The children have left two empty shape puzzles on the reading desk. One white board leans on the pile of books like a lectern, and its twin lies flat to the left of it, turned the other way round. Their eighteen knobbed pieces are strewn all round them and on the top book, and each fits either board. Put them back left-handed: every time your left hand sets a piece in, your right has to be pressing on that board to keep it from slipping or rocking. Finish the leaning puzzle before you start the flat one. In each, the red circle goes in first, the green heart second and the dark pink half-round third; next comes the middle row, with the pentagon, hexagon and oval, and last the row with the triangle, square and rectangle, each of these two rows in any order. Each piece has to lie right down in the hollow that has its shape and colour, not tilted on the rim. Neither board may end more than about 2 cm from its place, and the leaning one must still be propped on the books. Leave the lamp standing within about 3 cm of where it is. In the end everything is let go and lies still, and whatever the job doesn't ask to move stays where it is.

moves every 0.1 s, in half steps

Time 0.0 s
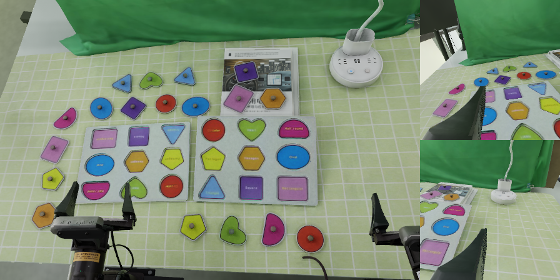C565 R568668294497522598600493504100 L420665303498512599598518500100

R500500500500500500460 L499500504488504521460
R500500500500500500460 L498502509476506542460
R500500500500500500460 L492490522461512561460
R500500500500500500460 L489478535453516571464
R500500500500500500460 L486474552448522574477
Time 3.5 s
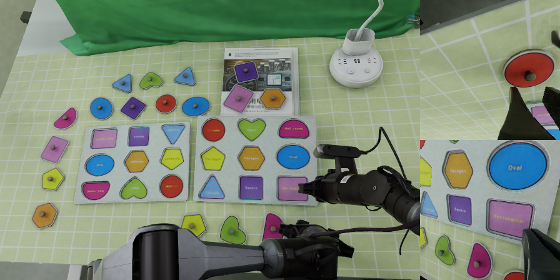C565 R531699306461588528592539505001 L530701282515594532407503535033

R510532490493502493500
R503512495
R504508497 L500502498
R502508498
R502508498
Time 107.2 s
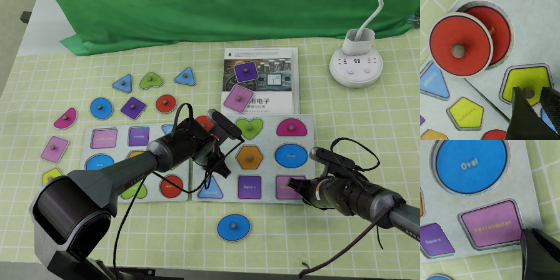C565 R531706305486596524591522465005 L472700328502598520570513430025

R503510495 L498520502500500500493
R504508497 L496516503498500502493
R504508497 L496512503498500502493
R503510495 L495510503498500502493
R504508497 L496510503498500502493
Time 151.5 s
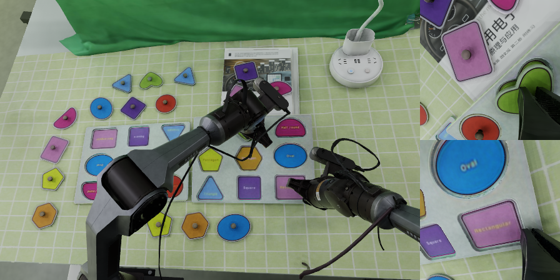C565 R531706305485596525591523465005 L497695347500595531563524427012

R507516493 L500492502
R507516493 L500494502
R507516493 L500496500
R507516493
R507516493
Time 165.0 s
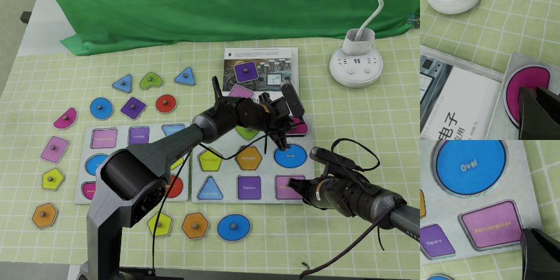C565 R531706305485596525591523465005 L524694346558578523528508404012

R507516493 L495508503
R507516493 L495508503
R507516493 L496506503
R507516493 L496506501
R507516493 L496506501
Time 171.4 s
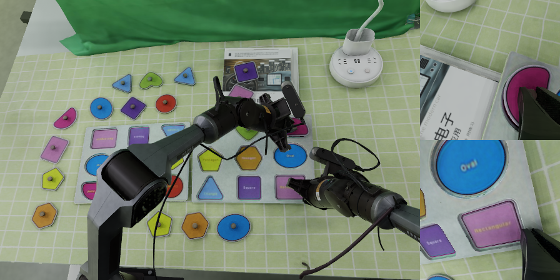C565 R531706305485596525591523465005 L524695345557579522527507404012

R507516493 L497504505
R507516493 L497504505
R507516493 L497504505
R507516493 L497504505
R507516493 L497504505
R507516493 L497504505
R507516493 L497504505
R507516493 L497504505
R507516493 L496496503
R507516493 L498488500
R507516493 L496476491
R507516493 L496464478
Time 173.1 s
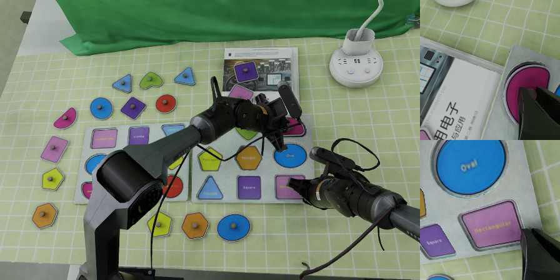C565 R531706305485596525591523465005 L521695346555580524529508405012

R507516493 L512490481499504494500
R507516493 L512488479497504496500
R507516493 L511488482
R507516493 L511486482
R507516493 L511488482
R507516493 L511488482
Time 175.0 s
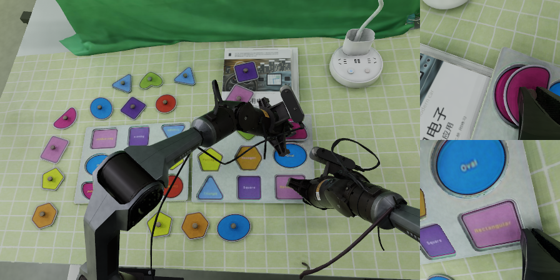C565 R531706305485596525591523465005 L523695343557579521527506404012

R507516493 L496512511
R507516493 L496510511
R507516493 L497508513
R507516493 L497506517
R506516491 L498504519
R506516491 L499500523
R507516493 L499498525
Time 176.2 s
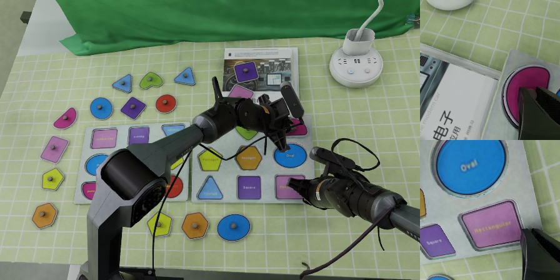C565 R531706305485596525591523465005 L524695345557579521528506404012

R507516493 L496504509
R507516493 L498502509
R507516493 L499502506
R506516491 L499502506
R507516493 L499502506
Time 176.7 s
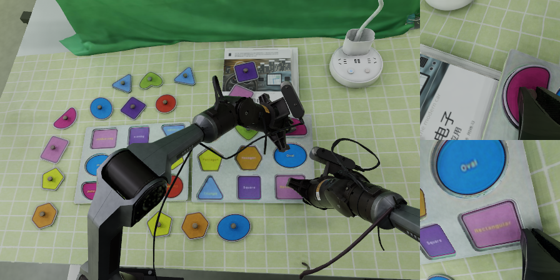C565 R531706305485596525591523465005 L524695345557579521527506404012

R507516493 L499502504
R506516491 L499502504
R506516491 L499502504
R506516491 L499502504
R507516493 L499502504
R506516491
R506516491 L496502503
R506516491 L495500503498498498500
R506516491 L495500505
R506516491 L495502507
R506516491 L497500505
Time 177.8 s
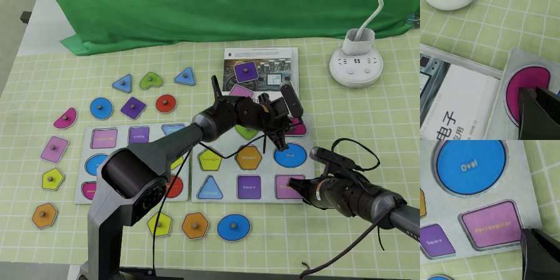C565 R531706305485596525591523465005 L523696346557579521526507404012

R506516491 L499500504
R506516491495502497500
R506516491495502497500
R506516489493502497500
R506516489493502497500
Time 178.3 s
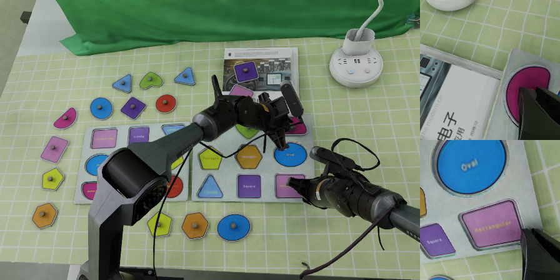C565 R531706306485595526591524465005 L523696346557579521526507404012

R506516489493500497500
R508516488493502497500
R508516488493502497500 L496500501498498500520
R506516489493502497500 L496500501498498500520
R506516489493502497500 L500498498498500498512
R508516488493502497500 L502496491
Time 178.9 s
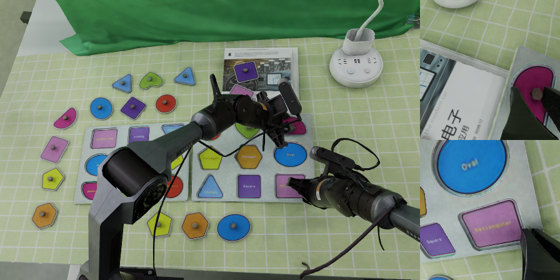C565 R531706306485595526591524466005 L522696348557579522529506404030

R506516489493502497500 L502498489
R506516489493502497500 L504498489
R508516488493502497500 L502498489
R508516488493502497500 L500486490
R506516489493502497500 L502476487
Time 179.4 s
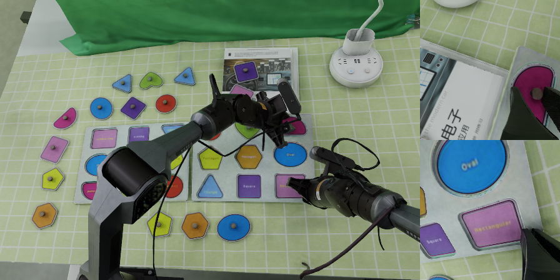C565 R531706306485595526591524466005 L522696348557579521528505404030

R506516489493502497500 L482454473495496505500
R506516489493502497500 L466434464491490508500
R508516488493502497500 L430428439486484513500
R508516488493502497500 L400438418481478518500
R506516489493502497500 L377462405478474521500
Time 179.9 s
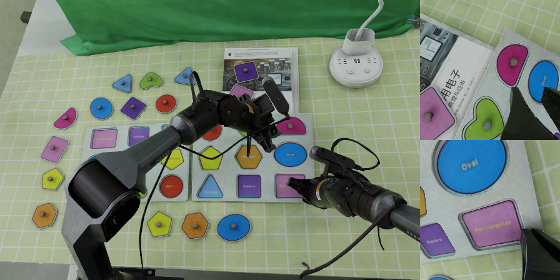C565 R531706306485595526591524466005 L510685338549585520538500407030

R506516489493502497500 L366480401478472523500
R508516488493502497500 L362496402480472524500
R508516488493502497500 L359506406481470526500
R506516489493502497500 L357514409483468526500
R506516489493502497500 L355520411483466526500
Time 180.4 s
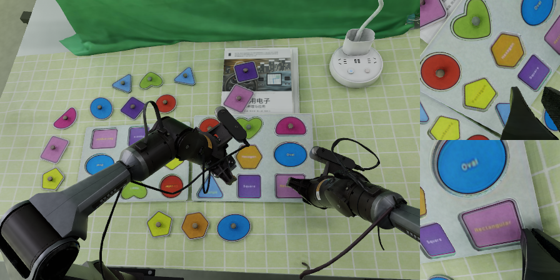C565 R531706306485595526591524466005 L482684318531594515556495418030

R506516489493502497500 L357528411485466528500
R508516488493502497500 L360534412485466528500
R508516488493502497500 L362544412486466529500
R506516489493502497500 L364550413484466530500
R506516489493502497500 L381560426485470526500
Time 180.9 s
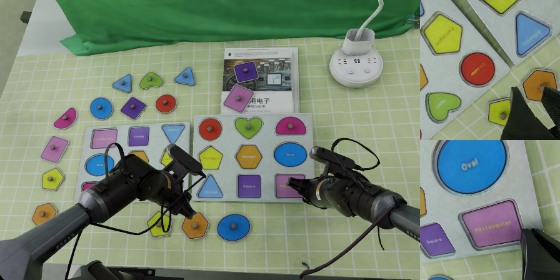C565 R531706306485595526591524466005 L454692299509599508575498434030

R508516488493502497500 L398568439486474521500
R508516488493502497500 L423566450487480517500
R506516489493502497500 L445560458490486512500
R506516489493502497500 L469536480495492505500
R508516488493502497500 L486518493
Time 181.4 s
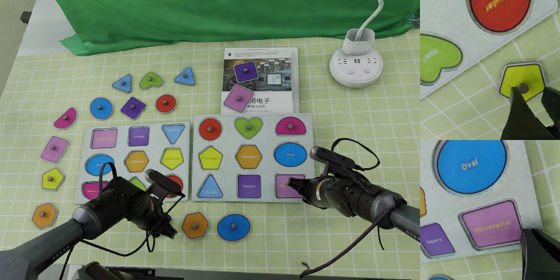C565 R531706306485595526591524466005 L441703289500600499583500444030

R508516488493502497500 L494508501
R506516489493502497500 L496506501
R506516489493502497500 L496504501
R508516488493502497500 L498504500
R506516489493502497500 L498504500
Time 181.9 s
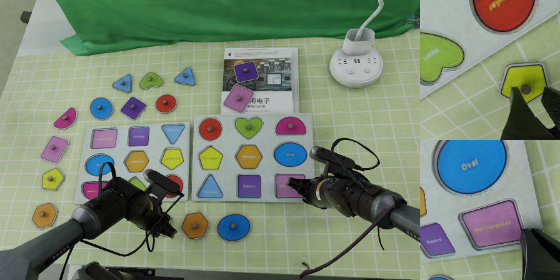C565 R531706306485595526591524466005 L440704289500600499583500445030

R506516489493502497500
R508516488493502497500
R506516489493502497500
R506516489493502497500
R506516489493502497500 L500512498500500500495
R508516488493502497500 L497524496500500500495
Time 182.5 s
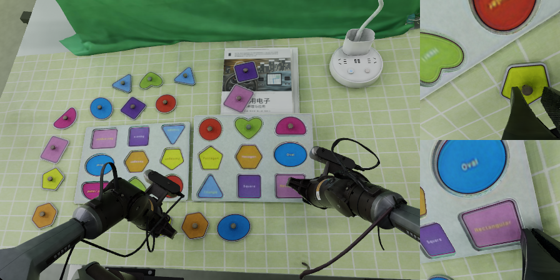C565 R531706306485595526591524466005 L440705289499600499583500444028

R508516488493502497500 L497526496500498500493
R506516489493502497500 L498522500500498500493
R506516489493502497500 L500512502500498500493
R508516488493502497500 L500504502500498500493
R508516488493502497500 L500504502500498500493
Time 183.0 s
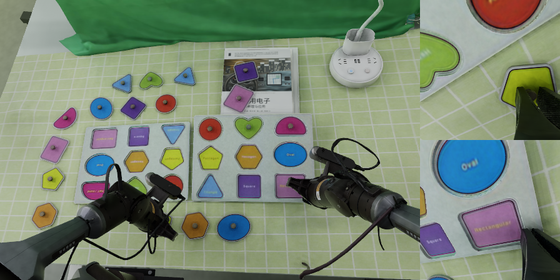C565 R531706306485595526591524466005 L440708289499600499583500444017

R506516489493502497500 L500504500500500500493
R506516489493502497500 L500504500500500500493
R506516489493502497500 L500504500500498500494
R508516488493502497500 L500496500500498498494
R508516488493502497500 L502488500500498498495
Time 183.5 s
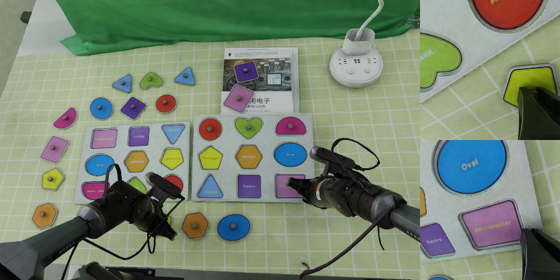C565 R531706306485595526591524466005 L439708289499600499583501444013

R508516488493502497500 L502472500500498498495
R506516489493502497500 L502458500500498498495
R506516489493502497500 L515446522506502501495
R506516489493502497500 L527442541511508502506
R508516488493502497500 L561446579522516500500
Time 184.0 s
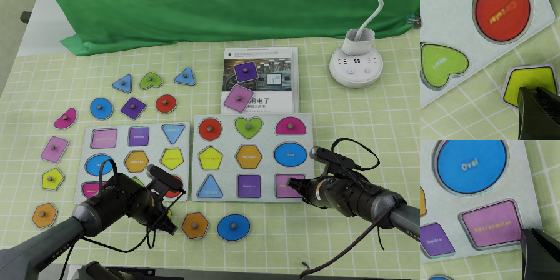C565 R531706306485595526591524466005 L442700293499600503581503441012

R506516489493502497500 L587452607530520496500
R506516489493502497500 L607464623533518493500
R506516489493502497500 L617472631534516489500
R508516488493502497500 L620480631532512487500
R508516488493502497500 L620484629529510484500
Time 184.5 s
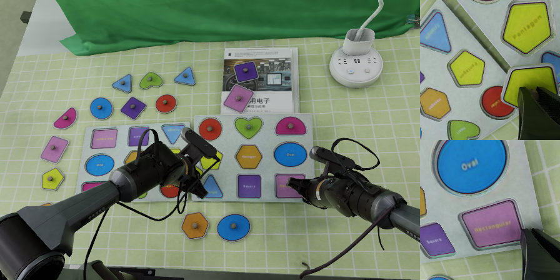C565 R531706306485595526591524466005 L462696318504597523573513432012

R506516489493502497500 L591498596520504488500
R506516489493502497500 L562512565513502491500
R506516489493502497500 L531510532507500494500
R506516489493502497500 L518500517505498495500
R508516488493502497500 L512490510503498495500
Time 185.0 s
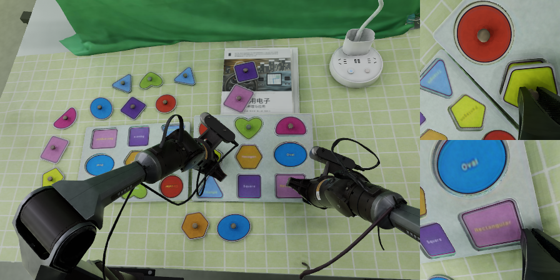C565 R531706306485595526591524466005 L471699327507596528571515432012

R506516489493502497500 L510488508
R506516489493502497500 L510488508
R508516488493502497500 L509490506
R506516489493502497500 L507492505
R506516489493502497500 L504494501
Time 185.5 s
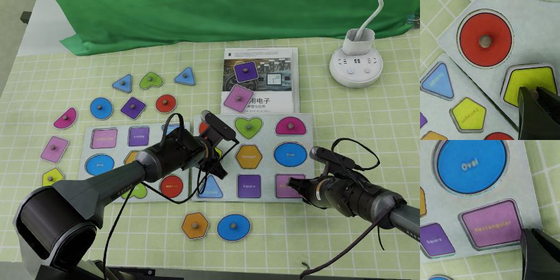C565 R531706306485595526591524466005 L472698328508595529572515432012

R508516488493502497500 L504496499
R508516488493502497500
R506516489493502497500
R506516489493502497500
R508516488493502497500
R506516489493502497500 L498508500
R506516489493502497500 L498516500
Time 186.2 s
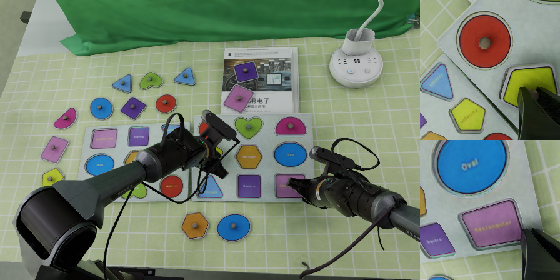C565 R531706306485595526591524466005 L472698329509595529572514432012

R506516489493502497500 L498522502500502502500
R506516489493502497500 L496526501
R506516489493502497500 L494522499
R508516488493502497500 L494516499
R508516488493502497500 L494510499
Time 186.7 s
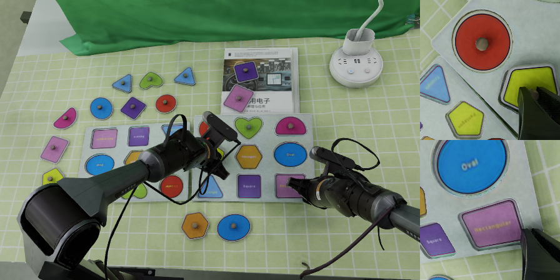C565 R531706306485595526591524466005 L473700329509595529572514432012

R506516489493502497500 L494510499
R506516489493502497500 L494508499
R508516488493502497500 L494506499
R508516488493502497500 L491506496
R506516489493502497500 L491506494
R506516489493502497500 L490504492
R508516488493502497500 L490504492
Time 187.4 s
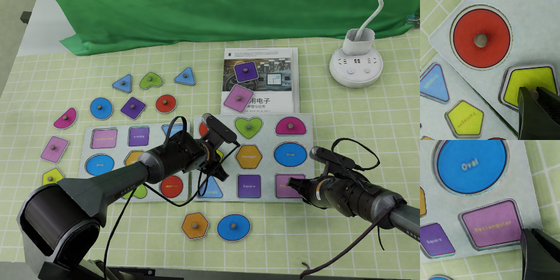C565 R531706306485595526591524466005 L472701328509595530571515432012

R508516488493502497500 L491504494
R506516489493502497500 L491502494
R508516488493502497500 L491502494
R508516488493502497500 L491504494
R506516489493502497500 L491504494
R506516489493502497500 L491502496
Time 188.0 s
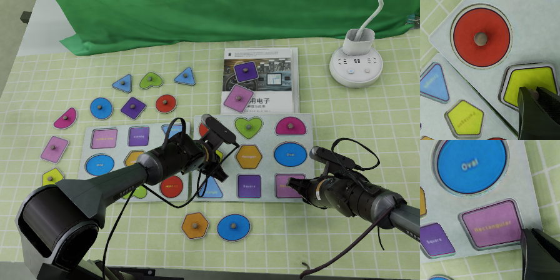C565 R531706306485595526591524466005 L472701328509595530571515432012

R506516489493502497500 L491504496
R508516488493502497500 L493502495
R508516488493502497500 L495502495
R506516489493502497500 L497502496
R506516489493502497500
R508516488493504497500
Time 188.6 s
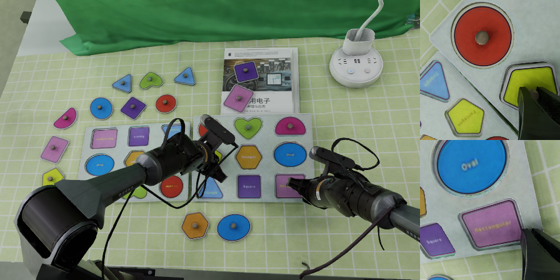C565 R531706306485595526591524466005 L471701328509595530572515432012

R508516488493504497500 L500500500500500500520
R506516489493504497500 L500500500500500500520
R506516489493502497500 L500500500500500498513
R508516488493502497500 L505496505
R506516489493502497500 L506494507
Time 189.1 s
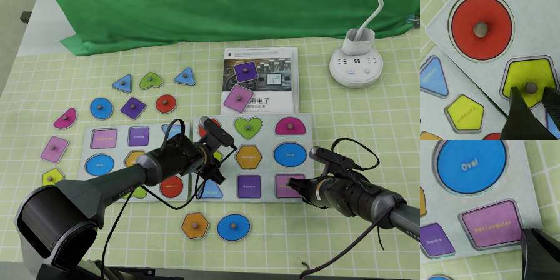C565 R531706306485595526591524466005 L470702326507596528571515431031

R508516488493504497500 L507494507
R508516488493504497500 L507494505
R506516489493504497500 L507484503
R508516488493502497500 L504472501
R508516488493502497500 L498446482500498498500
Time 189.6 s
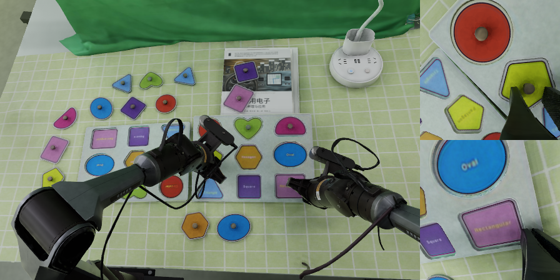C565 R531706306485595526591524466005 L471699327509595529572514432031

R506516489493502497500 L492426461495498497500
R506516489493504497500 L483424416491502494500
R508516488493504497500 L477430378486506491500
R508516488493504497500 L470478353475510499500
R506516489493502497500 L464520342465514509500
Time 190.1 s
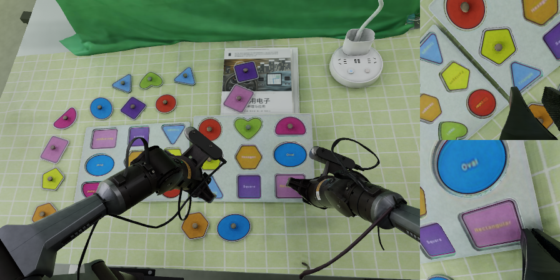C565 R531706306485595526591524466005 L467687308514596522571506430031

R506516489493502497500 L470566363463518520500
R508516488493504497500 L480590390464520526500
R508516488493504497500 L481590424472516524500
R506516489493504497500 L479584445480512522500
R506516489493502497500 L485554468489508515500
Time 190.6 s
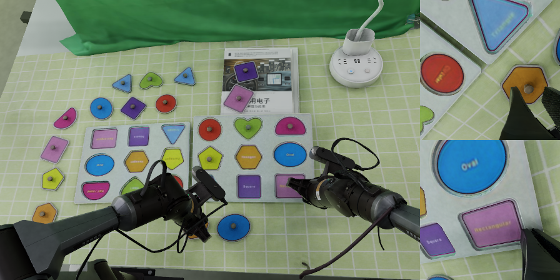C565 R531706306485595526591524466005 L462701290502600502563500423031

R506516489493502497500 L492528483493504507500
R508516488493502497500 L496512493
R508516488493504497500 L496508493
R506516489493504497500 L496508493
R508516488493504497500 L496508493
R508516488493502497500 L497506495
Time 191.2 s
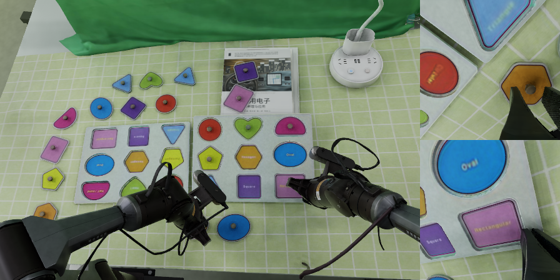C565 R531706306485595526591524466005 L462703289500600500563500422031

R506516489493502497500 L499504496
R508516488493504497500
R508516488493504497500
R508516488493504497500
R506516489493502497500
R508516488493502497500 L502510498500500500495
R508516488493504497500 L503522495500500500495
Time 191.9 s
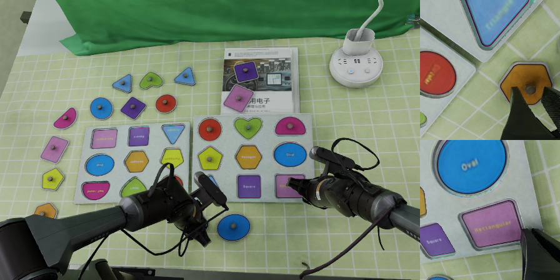C565 R531706306485595526591524466005 L462705288499600500562500422029

R506516489493504497500 L503524495500500500493
R508516488493504497500 L504522499502498498493
R508516488493502497500 L502512502502498498493
R508516488493502497500 L502506502502498500493
R506516489493504497500 L501502504502498500493
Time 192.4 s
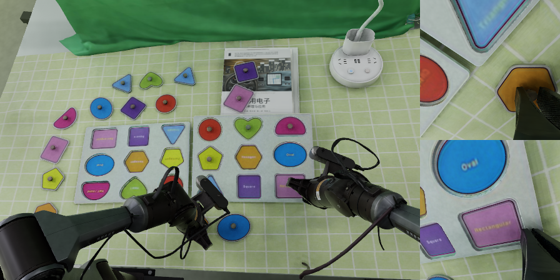C565 R531706306485595526591524466005 L462708287500600500562500421018

R506516489493504497500 L501502504502498500493
R508516488493504497500 L499502504500498500493
R508516488493502497500 L498502502500498500494
R506516489493502497500 L498494502500498500495
R508516488493502497500 L498486502500498500495
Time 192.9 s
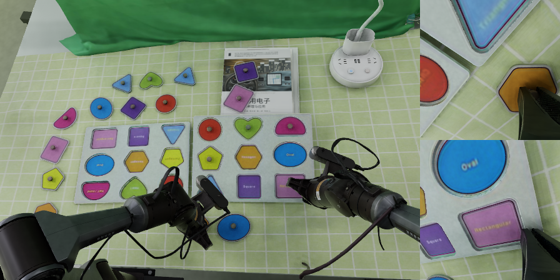C565 R531706306485595526591524466005 L462708288500600500562500421012

R508516488493504497500 L498468502500498500495
R508516488493504497500 L501448504502498500506
R506516489493504497500 L509440516504504501500
R508516488493502497500 L516440529507510503500
R508516488493502497500 L545448560514516499500
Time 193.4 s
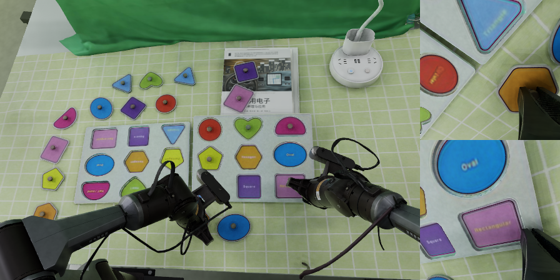C565 R531706306485595526591524466005 L464700290499600501561501421012

R506516489493502497500 L569456588521520494500
R508516488493504497500 L589468604525522493500
R508516488493504497500 L594474611525522493500
R508516488493504497500 L599480617527520492500
R506516489493502497500 L602482620527518491500
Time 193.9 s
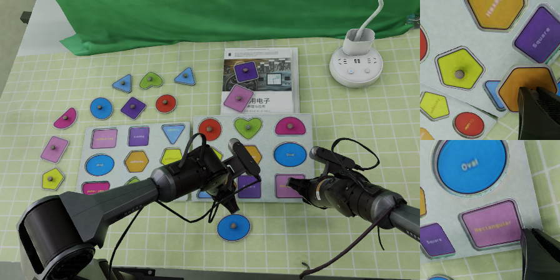C565 R531706306485595526591524466005 L482696310504599515550511414012

R508516488493502497500 L599486617526512489500
R508516488493504497500 L596490611523508485500
R508516488493504497500 L566502585518504488500
R508516488493504497500 L539510561511500494500
R506516489493502497500 L516506538507500496500
